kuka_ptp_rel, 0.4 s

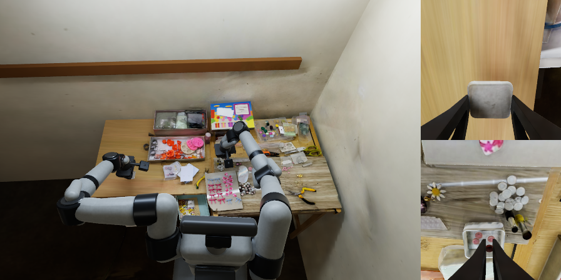R joints -43 2 -29 -52 -88 -78 -58, 503 -38 34, -1 1 -100, -20 98 1, 6. L joints -44 82 -60 -100 -6 7 -58, 361 421 73, -1 0 -100, -100 -2 1, 41. Camera -156 19 1202, 55 1 -84, 5 -100 1

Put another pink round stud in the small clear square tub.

R: PTP_REL {A1 0.29, A2 -1.24, A3 1.36, A4 1.13, A5 -4.01, A6 -0.57, A7 2.23}
R: GRIP(0.0)
L: GRIP(34.9)
